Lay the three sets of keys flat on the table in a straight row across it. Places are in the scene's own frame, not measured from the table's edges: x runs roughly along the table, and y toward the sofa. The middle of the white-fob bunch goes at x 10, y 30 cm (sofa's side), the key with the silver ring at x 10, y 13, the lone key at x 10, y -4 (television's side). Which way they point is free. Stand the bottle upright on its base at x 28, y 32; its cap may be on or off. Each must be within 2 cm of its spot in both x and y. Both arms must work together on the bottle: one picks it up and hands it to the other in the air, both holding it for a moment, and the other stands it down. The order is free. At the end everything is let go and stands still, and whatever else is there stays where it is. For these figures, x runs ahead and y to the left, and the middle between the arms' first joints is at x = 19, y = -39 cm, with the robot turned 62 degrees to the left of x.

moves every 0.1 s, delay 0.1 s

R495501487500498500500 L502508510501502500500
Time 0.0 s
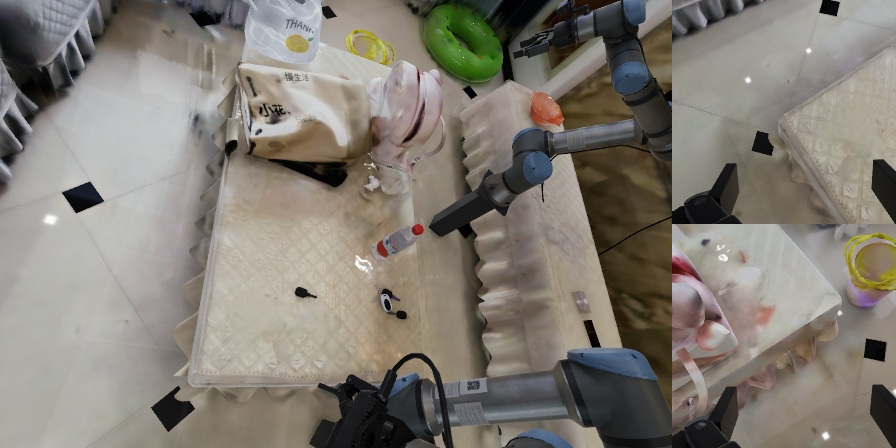C557 R718631501458586528557502582087 L542633236459588524553501585088

R489502474500496499500 L504515519502504501500
R481503453500491498500 L507527535505510502500
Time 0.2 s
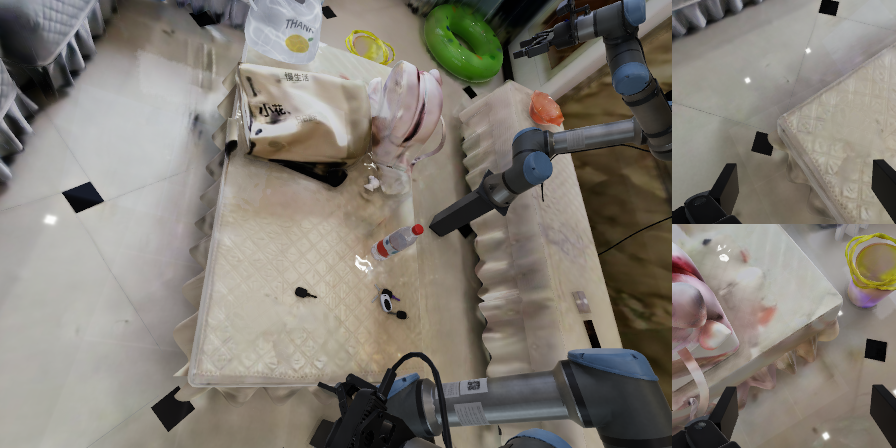C557 R716632497458587527556501583087 L543635239460588526555501583088

R477504444500488498500 L509532543507513502500
R473504433500484498500 L511540552510520503500
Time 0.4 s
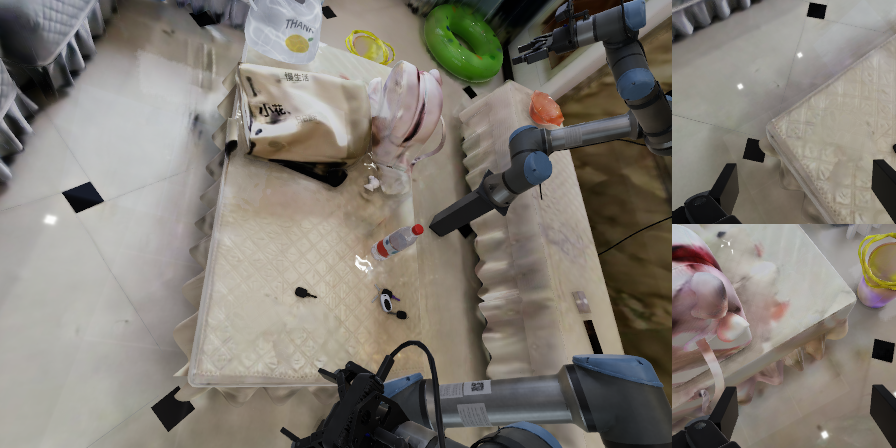C557 R712632487457587524550501587087 L544641246461586533561498579088

R472506431500481498500 L511542554511523503500
R471508428500479498500 L512543556512525504500
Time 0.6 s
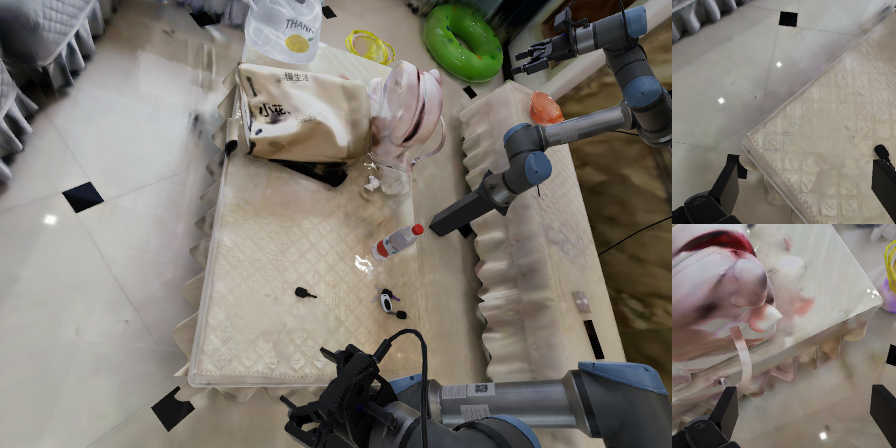C557 R707633475456588519540500592087 L546648256464583544572494569088

R472509429500479499500 L512543556512525504500
R472513429499480501500 L513543557513525504500
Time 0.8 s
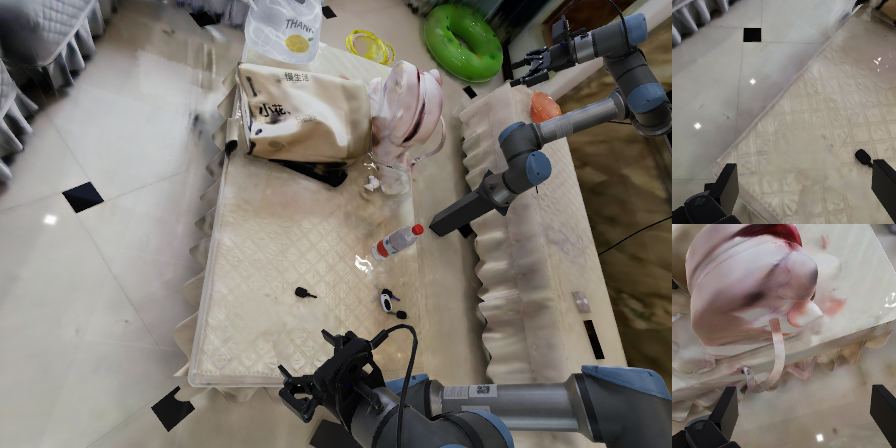C557 R702635462455588513527500596087 L549656266470578555582492557088

R471515428499481502500 L512544557513526504500
R470518429499482503500 L513544557513526504500
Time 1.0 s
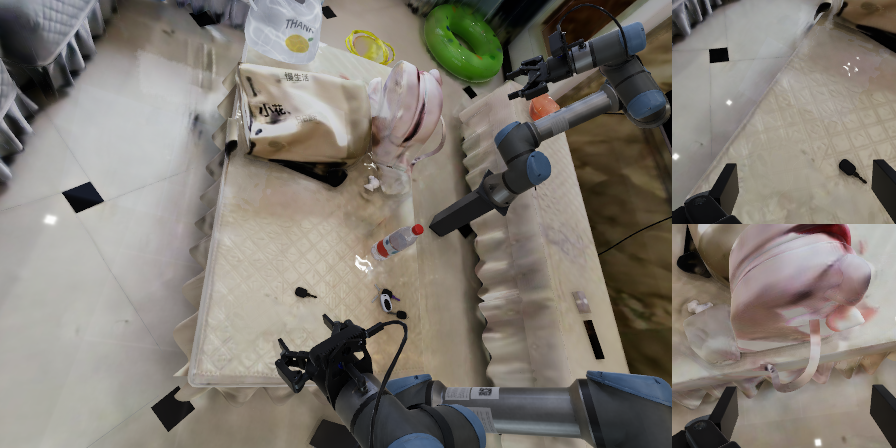C557 R696638446452587505512501599087 L551666279480571567592489538088

R471519429500483503500 L513544556513526504500
R471523431500484505500 L513544556513526504500
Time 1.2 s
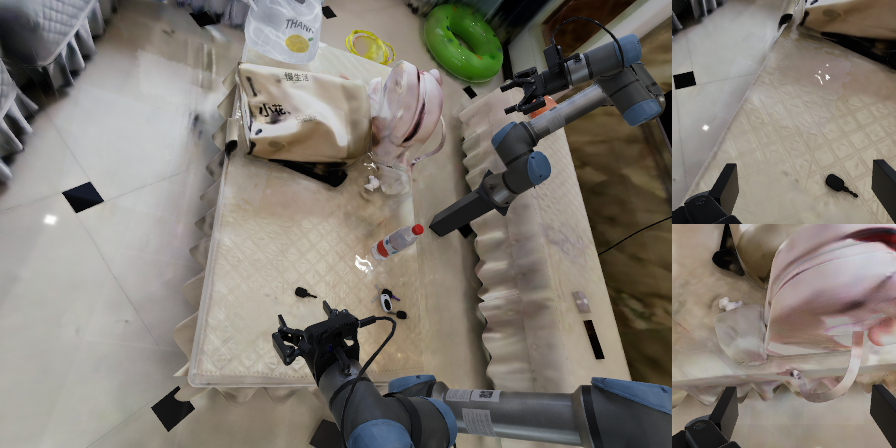C557 R692640436450587501504501600087 L553672286487566574596489526088

R472525430499484506500 L513544556513526504500
R472528432499485508500 L513544556513526504500
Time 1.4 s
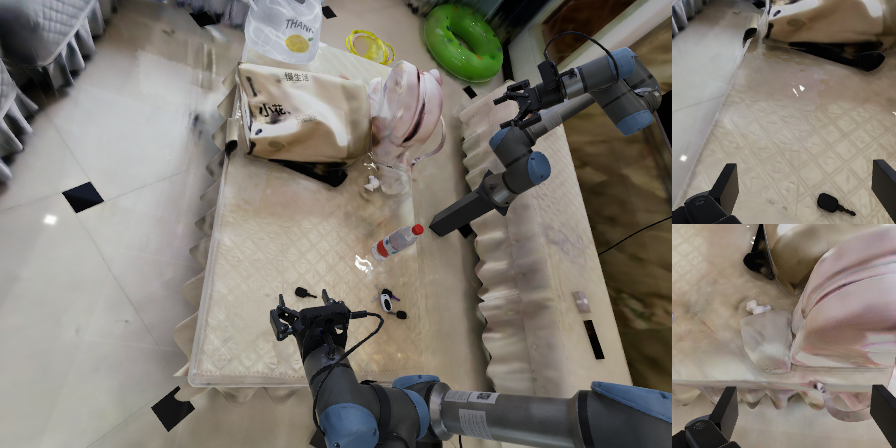C557 R685646420446584494492502600087 L556682299501558581599491505088

R473529433499486508500 L514543555513525504500
R473532435499488510500 L513541553512524503500
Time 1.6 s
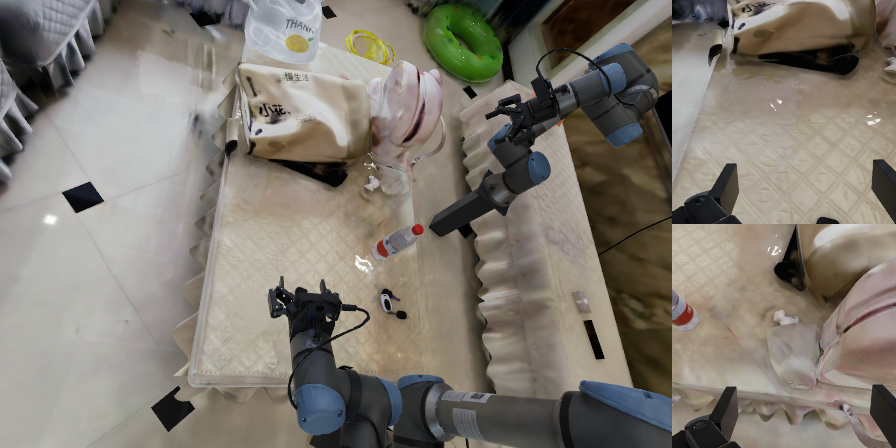C557 R680651408442581489483502599087 L558690309513552585599493489088

R474533436498489510500 L512539550511522503500
R474537437497490512500 L509534544508517503500
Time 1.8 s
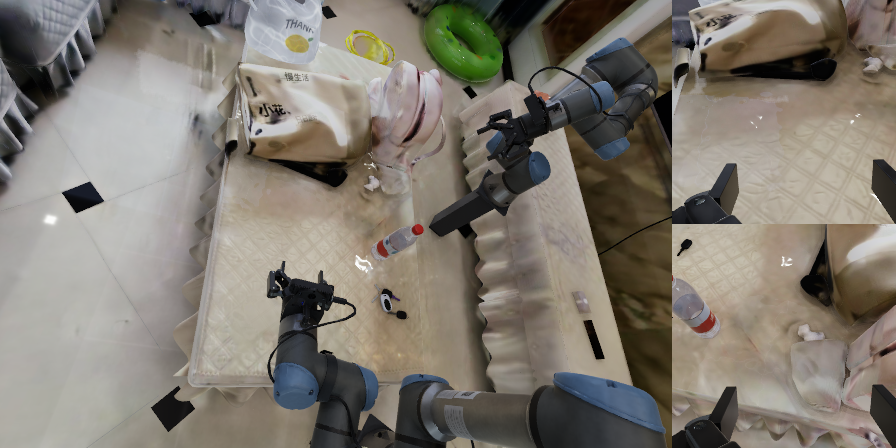C557 R677655400439578485478502598087 L559695315521548585597496478088

R474539436497490512500 L509531538507513502500
R474542438497491514500 L507523530504508501500
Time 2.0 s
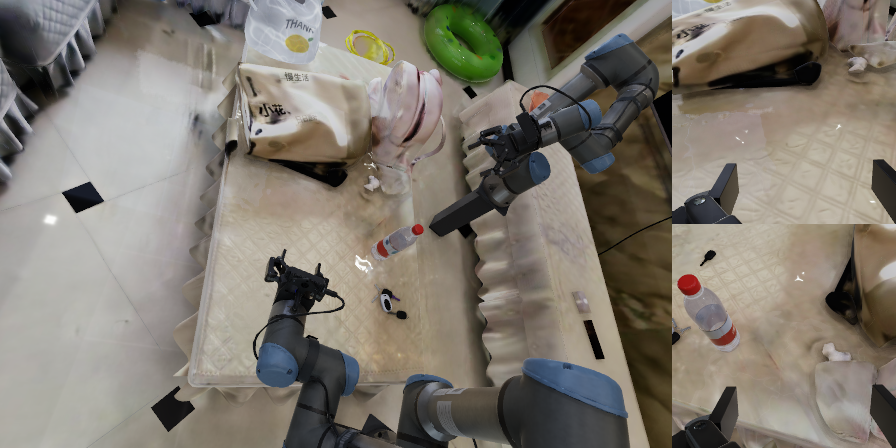C557 R672662388434572479472502596087 L561701323528544585595498470088

R475542440497492514500 L505519525503506501500
R477543444496494514500 L503510514501503501500
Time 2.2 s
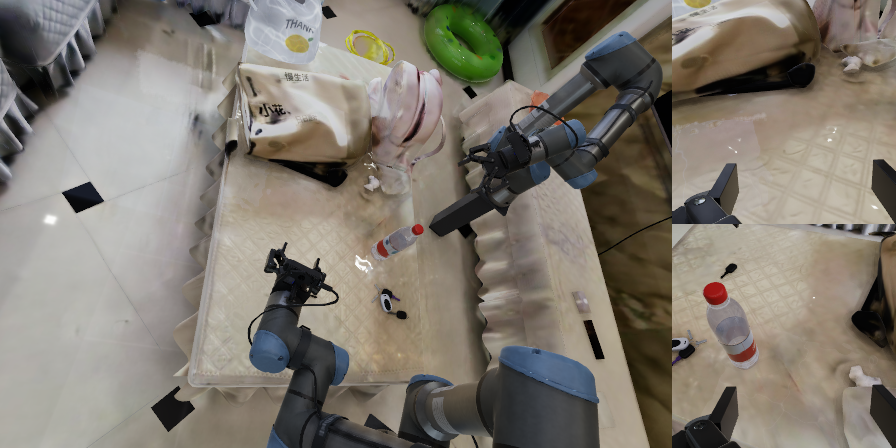C557 R667670377429565474467502594087 L562705327531543585594499466088

R478543445496495514500 L501505507
R481539452497496511500
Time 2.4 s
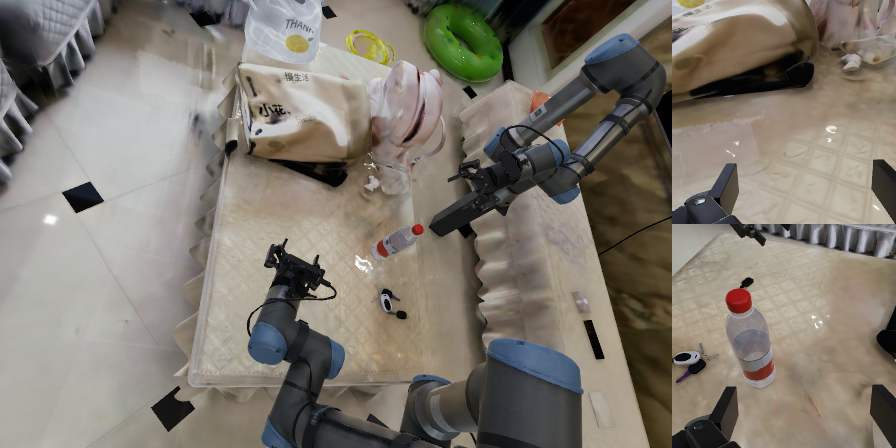C557 R663677367424558470464501593087 L563706329532543584593500464088

R484535459498497509500
R487526468499499505500
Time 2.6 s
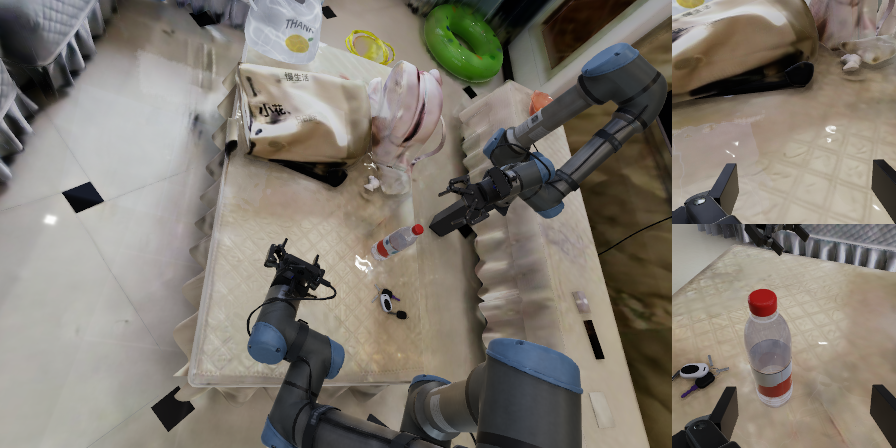C557 R660684359422553467462500592087 L562706329532543585593500464088

R489522473499499504500
R493511484
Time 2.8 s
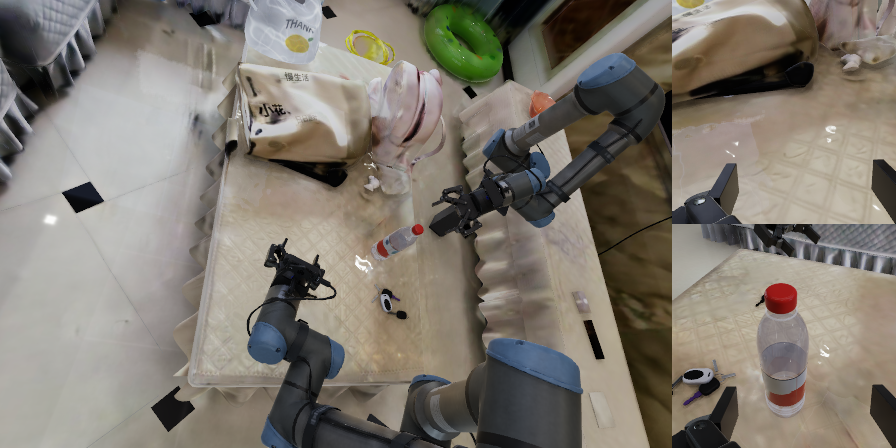C557 R658688354421551467462500592087 L562706329532543585593500464088

R497505493
hold
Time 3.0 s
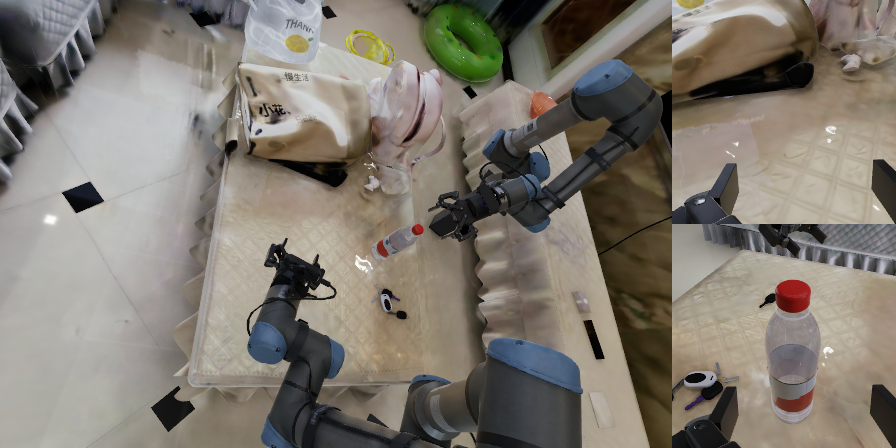C557 R657689353420550466461500592087 L562706329532543585593500464088

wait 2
R490504495
R480510492
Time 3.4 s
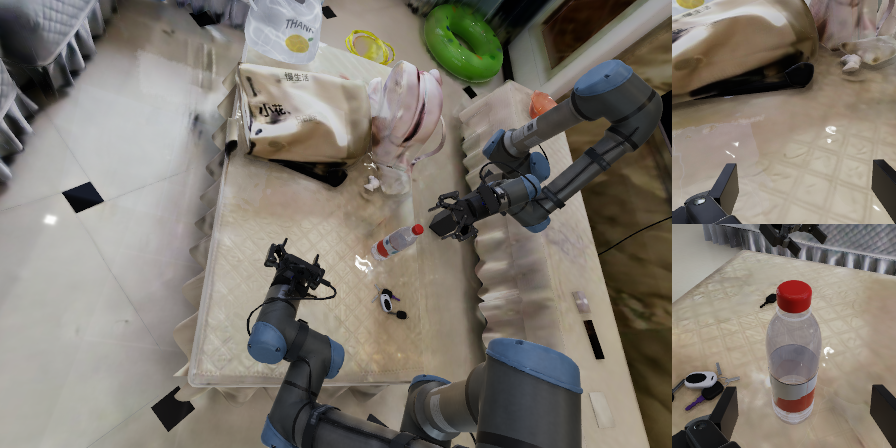C557 R657689352420550466461500592087 L562706329532543585593500464088

R466518487
R461522486
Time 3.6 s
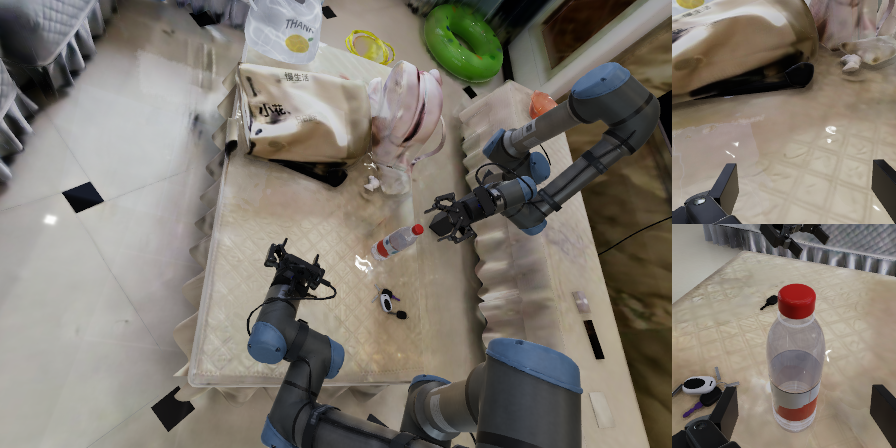C557 R651692350420550466461500592087 L562706329532543585593500464088

R461523485
R466522487
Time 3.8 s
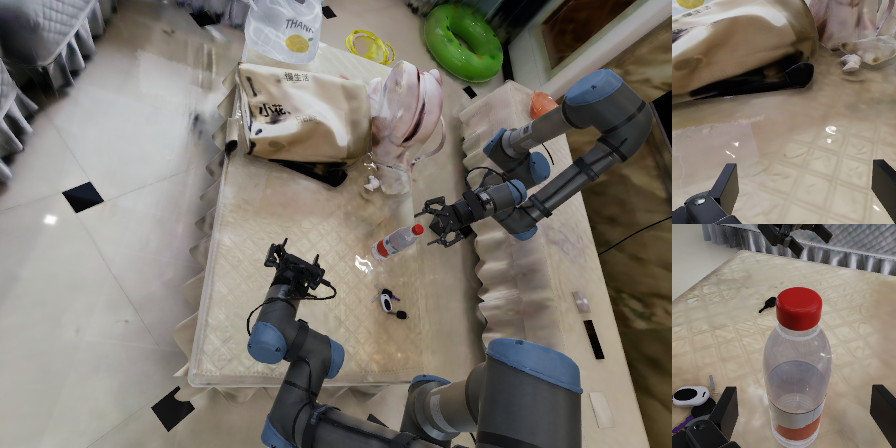C557 R642697346420550466461500592087 L562706329532543585593500464088

R474517490
R480514492
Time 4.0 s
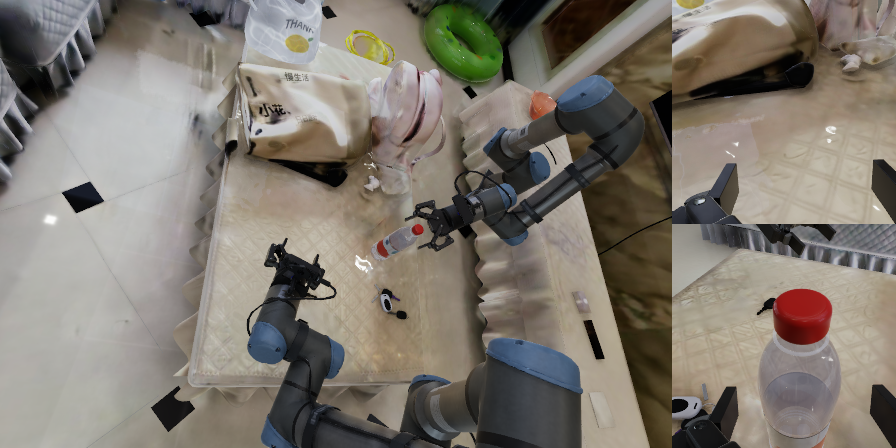C557 R639700345420550466461500592087 L562706329532543585593500464088

R489507497
R495504499
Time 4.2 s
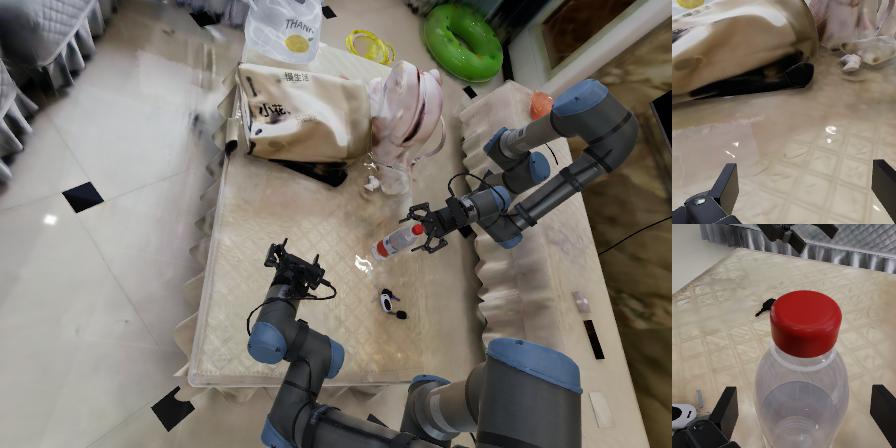C557 R636701343420550466461500592087 L562706329532543585593500464088

hold
hold
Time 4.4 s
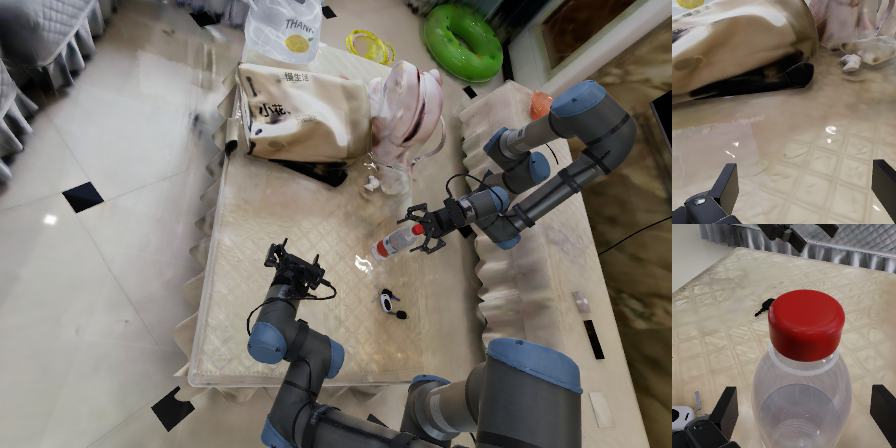C557 R636701344420550466461500592087 L562706329532543585593500464088

hold
R500501500500500500460
R500500500500500500460
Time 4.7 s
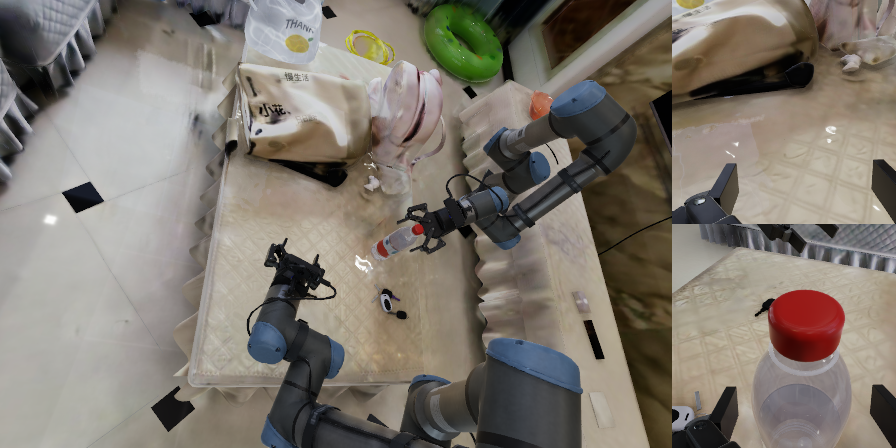C557 R636701344420550466461500592086 L562706329532542585593500464088

R500500500500500500460
R500500500500500500460
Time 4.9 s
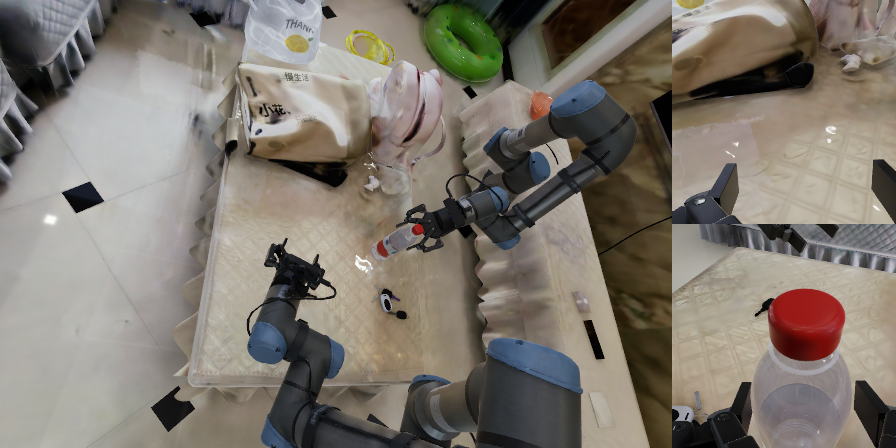C557 R636701344420550466461500592054 L562706329532542585593500464088

R500500500500500500460
R500500500500500500460
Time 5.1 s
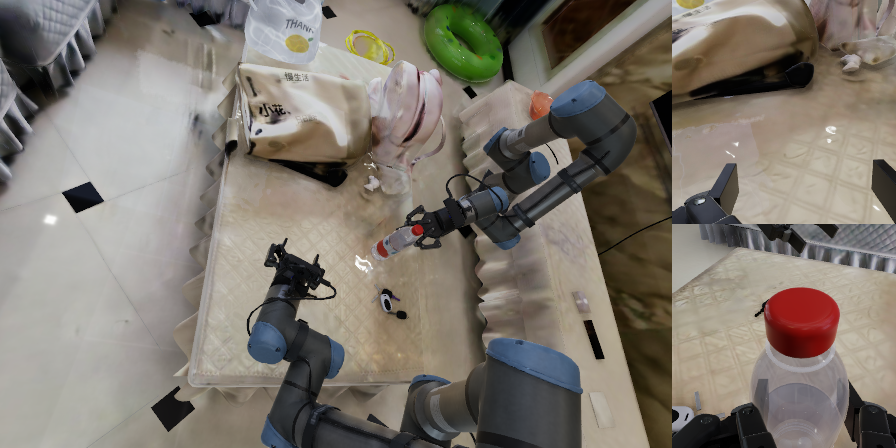C557 R636701344420550466461500592048 L562706329532542585593500464088

R499489500500500500460
R499477500500500500460
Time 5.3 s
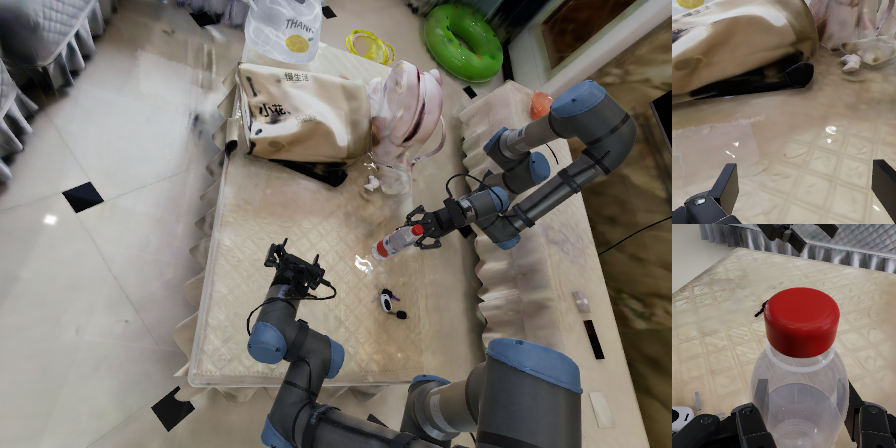C557 R636701344420550466461500592048 L562706329532542585593500464088

R483465499
R467462498499499501490
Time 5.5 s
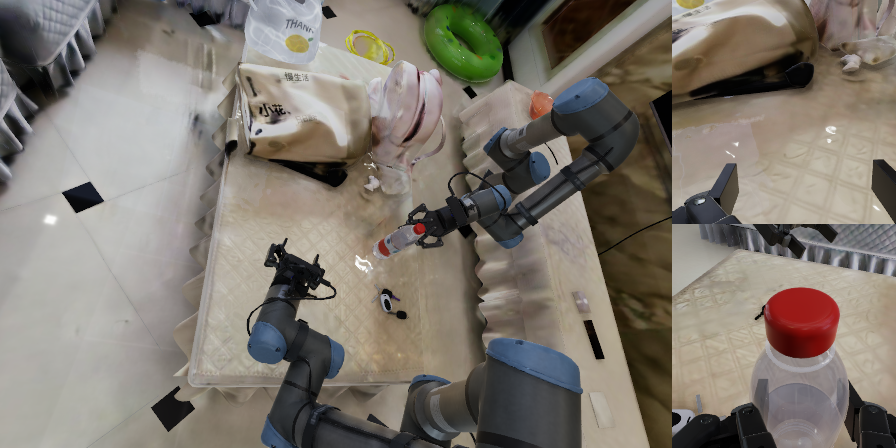C557 R633694343421551466461500592048 L562706329532542585593500464088

R445472498499497501490
R437483497500495500490
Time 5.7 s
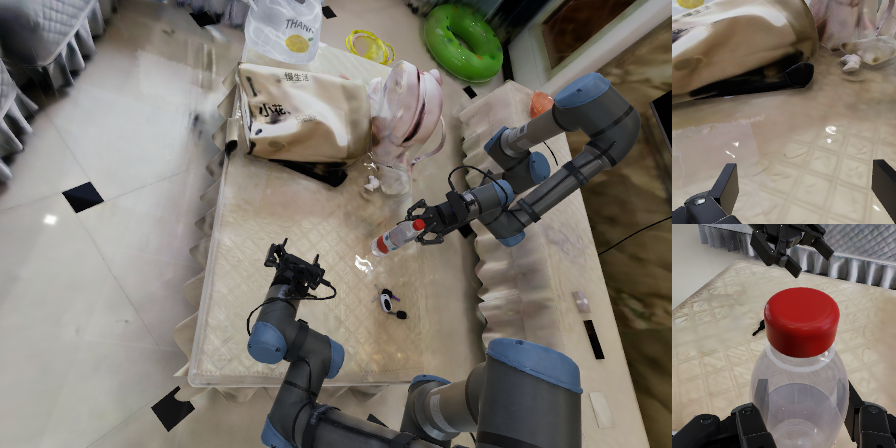C557 R626689343421550465460500591048 L562706329532542585593500464088

R429496497500494500490
R429499496500494500490
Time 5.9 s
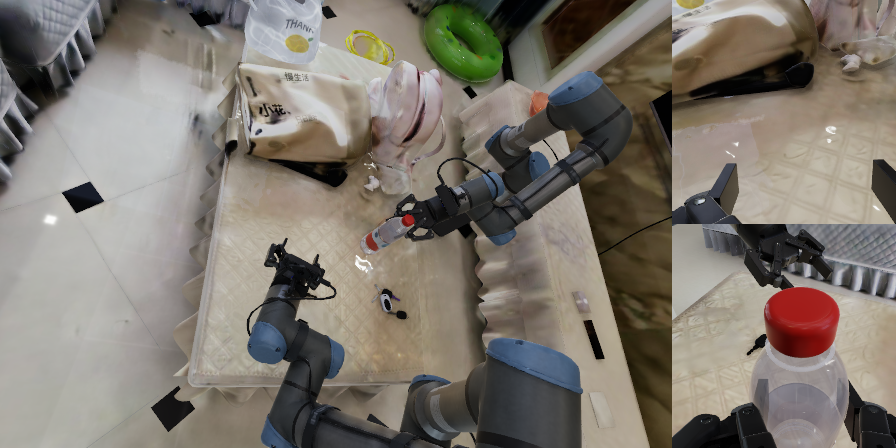C557 R613688342422550462456500590048 L562706329532542585593500464088

R429501497500494500490
R430500497500494500490
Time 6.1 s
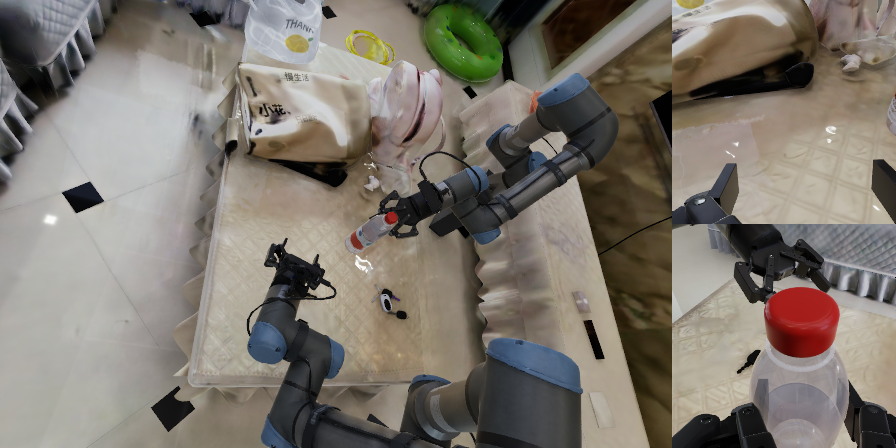C557 R601688342424550459453500588048 L562706329532542585593500464088

R432501497500494500490
R434501497500494500490
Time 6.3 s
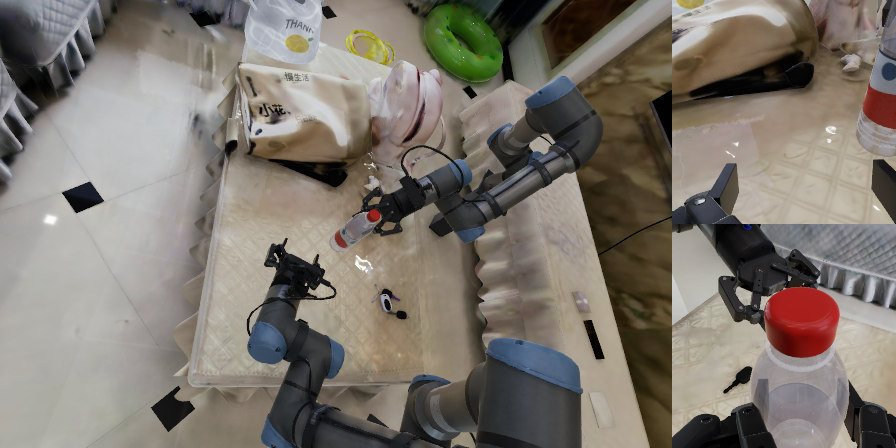C557 R588689341425550456450500586048 L562706329532542585593500464088

R442501497500495500490
R448500498500496500490
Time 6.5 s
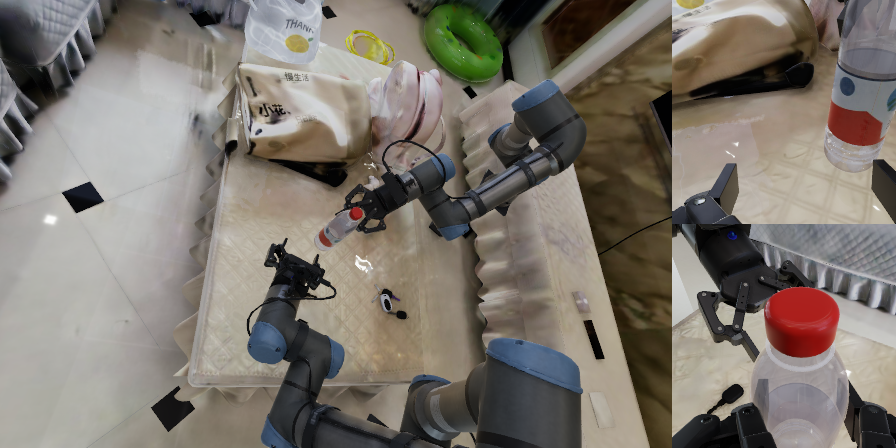C557 R577689341427551454447500584048 L562706329532542585593500464088

R460500498500497501490
R466500498
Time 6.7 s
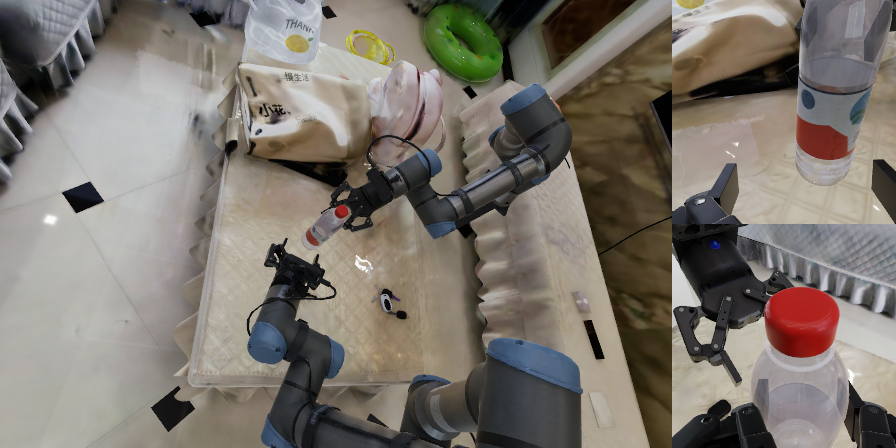C557 R569689340428551452445500583048 L562706329532542585593500464088

R482501499
R492500499
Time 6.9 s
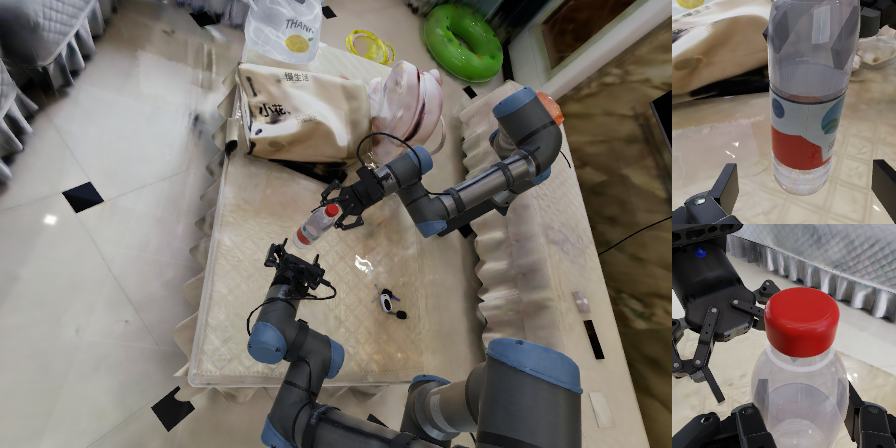C557 R564689340428550452444500583048 L562706329532542585593500464088

R500499500
hold
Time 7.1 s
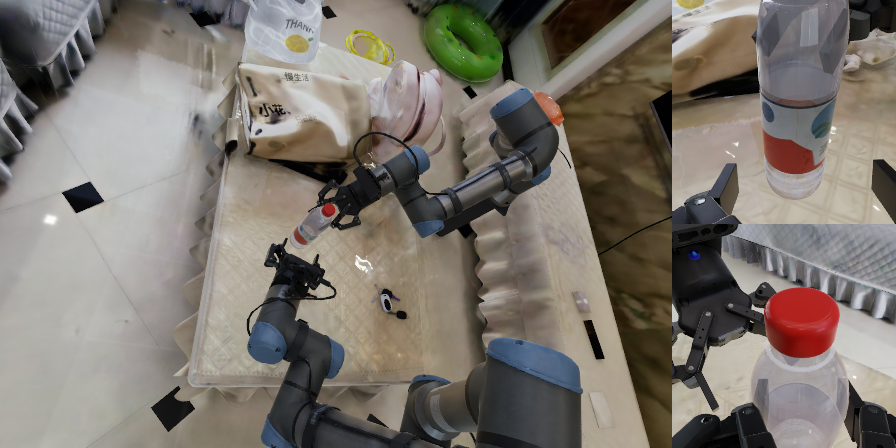C557 R564689340428550452444500583048 L562706329532542585593500464088

hold
L504504511
L509507523
L513508535
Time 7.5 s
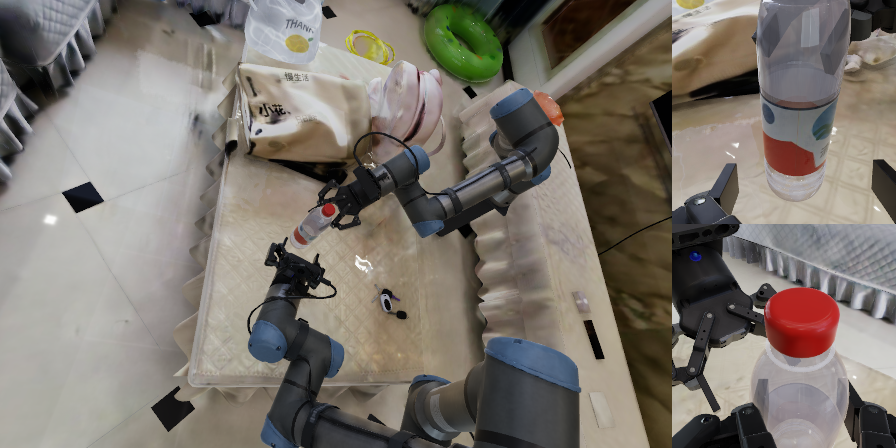C557 R564689340428550452444500583048 L564707333532542585593500464088

L514506537
L512503532
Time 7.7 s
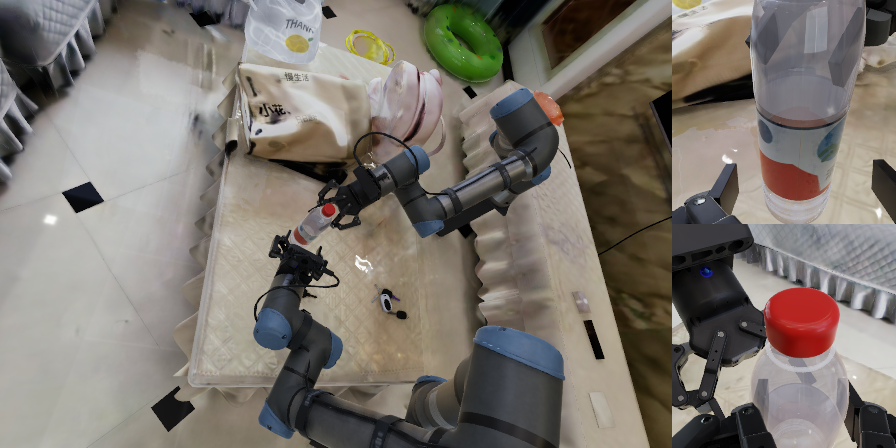C557 R564689340428550452444500583048 L567708341532542585593500464088

L510502525
L505500513
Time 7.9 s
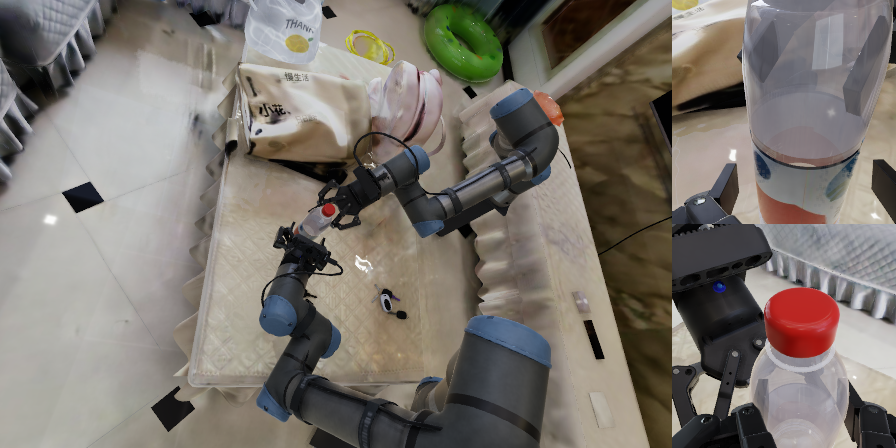C557 R564689340428550452444500583048 L568708345532542585593500464088

L502501505
hold
